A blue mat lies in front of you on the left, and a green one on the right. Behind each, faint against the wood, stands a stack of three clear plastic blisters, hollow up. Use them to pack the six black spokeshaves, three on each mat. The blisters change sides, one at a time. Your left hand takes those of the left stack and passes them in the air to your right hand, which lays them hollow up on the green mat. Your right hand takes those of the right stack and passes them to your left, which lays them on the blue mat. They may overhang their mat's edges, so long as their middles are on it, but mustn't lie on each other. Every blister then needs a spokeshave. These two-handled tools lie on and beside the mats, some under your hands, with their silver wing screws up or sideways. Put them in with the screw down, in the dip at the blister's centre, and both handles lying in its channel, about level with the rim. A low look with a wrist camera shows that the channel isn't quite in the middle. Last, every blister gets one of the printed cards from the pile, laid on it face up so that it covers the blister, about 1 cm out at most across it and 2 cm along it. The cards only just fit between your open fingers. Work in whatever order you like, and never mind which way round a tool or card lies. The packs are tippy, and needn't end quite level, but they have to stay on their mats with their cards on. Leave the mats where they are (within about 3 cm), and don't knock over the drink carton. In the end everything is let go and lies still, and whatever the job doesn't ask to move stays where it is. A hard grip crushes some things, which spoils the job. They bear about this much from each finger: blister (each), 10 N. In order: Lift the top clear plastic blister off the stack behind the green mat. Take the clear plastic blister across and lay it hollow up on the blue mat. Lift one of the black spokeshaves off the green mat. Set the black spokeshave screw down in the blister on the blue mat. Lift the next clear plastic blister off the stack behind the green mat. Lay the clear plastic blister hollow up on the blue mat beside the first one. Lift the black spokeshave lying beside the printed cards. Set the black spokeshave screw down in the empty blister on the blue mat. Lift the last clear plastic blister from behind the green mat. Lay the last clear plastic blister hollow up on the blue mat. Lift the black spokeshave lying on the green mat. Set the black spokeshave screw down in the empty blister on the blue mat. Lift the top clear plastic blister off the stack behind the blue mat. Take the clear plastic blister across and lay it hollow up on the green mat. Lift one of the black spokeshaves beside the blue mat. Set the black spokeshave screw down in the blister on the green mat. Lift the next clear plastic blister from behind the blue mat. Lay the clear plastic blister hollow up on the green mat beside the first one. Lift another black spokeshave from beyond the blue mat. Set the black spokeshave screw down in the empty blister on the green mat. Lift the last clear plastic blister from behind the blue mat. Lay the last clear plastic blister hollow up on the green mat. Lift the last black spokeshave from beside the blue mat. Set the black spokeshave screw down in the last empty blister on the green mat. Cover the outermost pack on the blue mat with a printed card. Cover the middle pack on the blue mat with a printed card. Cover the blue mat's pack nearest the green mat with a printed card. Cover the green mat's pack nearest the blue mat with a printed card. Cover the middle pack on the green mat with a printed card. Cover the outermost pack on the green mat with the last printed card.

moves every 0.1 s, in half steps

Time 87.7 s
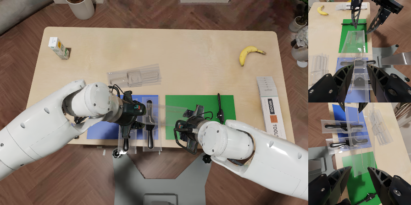C573 R527676287471589536527472592042e605590224 L488668289546589501500501400032e405593232

R552522499499536510500 L464492496502490500500
R552530497499536510500e528522470 L466500494504480498500
R552530497497536512500e526518470 L469506492506474494500
R554528499497536510500 L475512484503470492500
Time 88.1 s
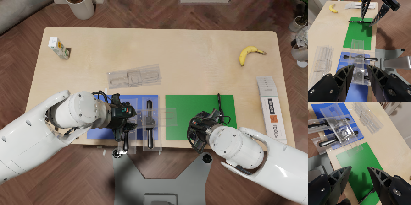C573 R536680288474587542550475583042e611595219 L482668288547588510512504401030e399594226

R554528499497536510500 L477516483503466492500
R550528497499536512500 L479518481506466494500
R550528499499538512500 L477518481506466494500
R550528497497538512500 L479518481503466492500
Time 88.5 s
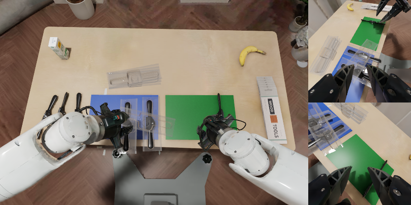C573 R548686289480585549575481564042e616600212 L476671287546584529541508409030e391599214

R552528499499536512500 L477520481503466492500
R554528501499536510500 L477520481503466492500
R554528501497538510500 L479518481503466492500
R552526503499538510500 L479518481506466494500
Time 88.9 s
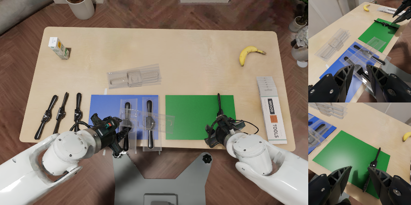C573 R559691289487584553590488541042e618603208 L470674285541580544564509424030e387602205

R554528503499538510500 L479518481506466494500
R548526499499536510500 L479520479503466492500
R542522499499534510500 L477522481503466492500
R530516500499530510500 L477524481503466492500
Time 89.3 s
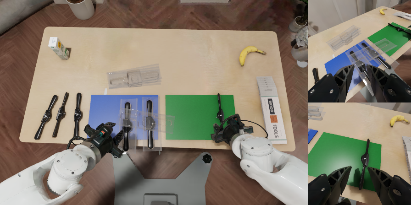C573 R568696290495584554599496517042e619605205 L465678283532575558582508444030e386603200

R524512500499526508500e501516492 L479526479503466492500
R516508501500518504500e502514494 L477532479504466494500
R512508497498512504500 L477538477502466494500
R508506497498510504500 L479544477501468492500
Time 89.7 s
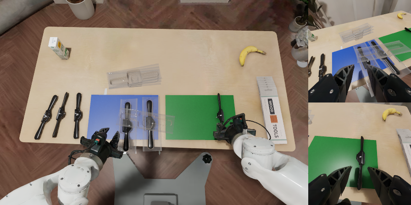C573 R571697290498584554600499504042e619607204 L459683280519571568595506468030e386605199

R510504503500508502500 L483542481501472492500
R506504502 L489534485500482496500
L491526489502484498500
L489524491502482496500
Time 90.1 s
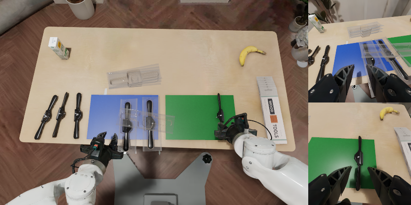C573 R572698290499584554600500502042e619607204 L455689278510568572599503484030e387607202

L493524490500484496500e505520508
L496514494500492498500e502516502
L500512494500494498500
L496512494502490498500
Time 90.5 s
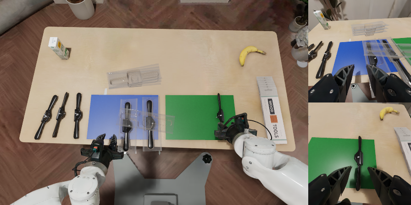C573 R572698290499584554600500502042e619607204 L454692278505568574600501492030e387610203

L498510494500492498500
L500510494500494498500
L498508498500494498500
L498512496500494500500
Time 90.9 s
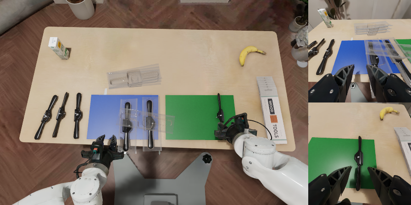C573 R572698290499584554600500502042e619607204 L453693277502567574600500497030e388611205

L496510496500494500500
L500508496
L502504498
hold
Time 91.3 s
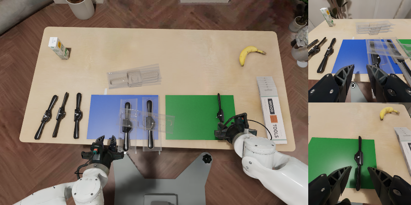C573 R572698290499584554600500502042e619607204 L452694277500567574600500499030e388611205

hold
hold
hold
L502498500500504498515
L504496502500506498515
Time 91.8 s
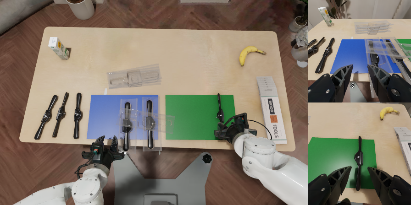C573 R572698290499584554600500502042e619607204 L453694277502567574600500497040e388611204

L504490506500514500509
L510484507500524500500
L509478511500528500500
L513476513498534500500
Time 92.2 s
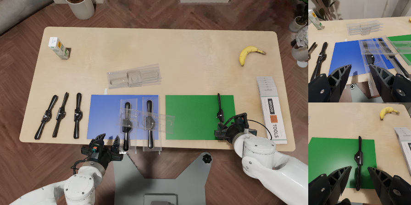C573 R572698290499584554600500502042e619607204 L456692277516568571598499479045e386608199

L511472517498534500500
L507472518500534500500
L509472517500534500500
L507474516498534500500
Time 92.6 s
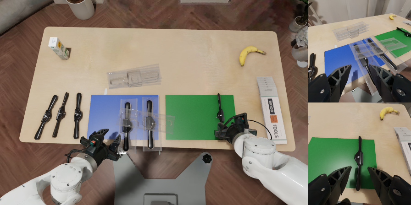C573 R572698290499584554600500502042e619607204 L459687280534570563588499453045e385604194

L509474517500534498500
L507478520500532498500
L509484517498534500500
L513490519498534500500
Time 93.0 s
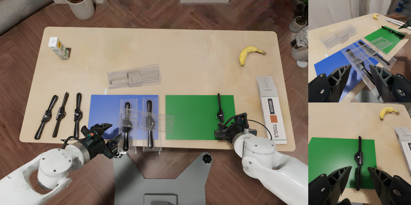C573 R572698290499584554600500502042e619607204 L462684282550570551573497432045e385604195

L515496519498534500500
L515502519498534500500
L515504519498534500500
L515504519498536500500
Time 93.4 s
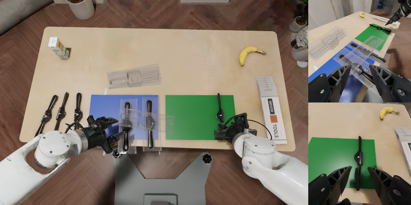C573 R572698290499584554600500502042e619607204 L467685285562571535553496415045e387605203

L515504521498536500500
L515504521498534500500
L507500514500518500500e512516525
L505500512500518500500e512518523
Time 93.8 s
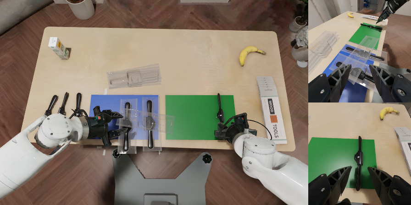C573 R572698290499584554600500502042e619607204 L469685288567571521535495406045e390607211

L510506503496528498500
L506504508498520498500
L503502510498522500500
L504502506496532500500
